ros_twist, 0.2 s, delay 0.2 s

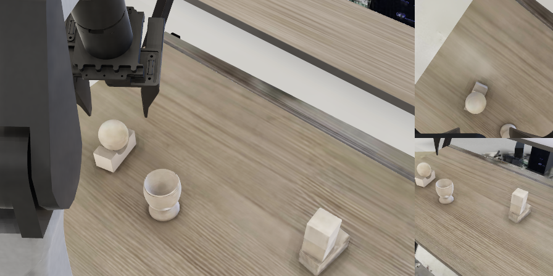R 274 229 119, 24 20 -95, 64 -77 0, 69. Camera -12 -177 593, 50 45 -74, 66 -75 0

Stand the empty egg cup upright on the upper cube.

twist: {linear: {x: -0.018, y: -0.084, z: 0.020}, angular: {x: 0.02, y: 0.03, z: -0.17}}
gripper: {position: 0.069}
